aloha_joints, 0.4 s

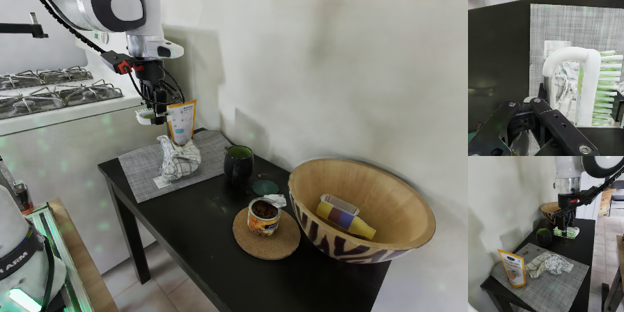R joints -7 -18 30 -146 12 129 22, 389 165 232, -3 1 -100, 15 99 0, 61. Camera 108 -441 503, 61 60 -53, 72 -69 4
[-0.123, -0.318, 0.516, -2.550, 0.203, 2.254, 0.378, 0.69]

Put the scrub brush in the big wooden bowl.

[-0.211, -0.366, 0.445, -2.540, 0.183, 2.211, 0.401, 0.34]
